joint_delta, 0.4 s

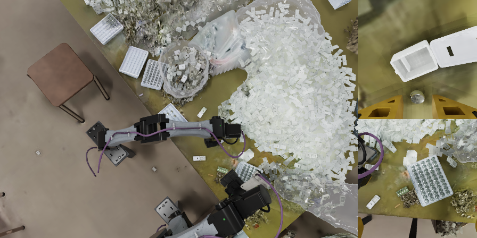R joints -13 76 99 -83 -7 -11, 276 -272 321, 51 1 -86, 1 -100 -1, 93. L joints -40 138 114 -67 0 -9, 353 -65 16, -1 1 -100, -52 -85 -1, 20. Camera 136 -95 1357, 13 14 -98, 73 -69 0

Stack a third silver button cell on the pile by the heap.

L508401431513497457499
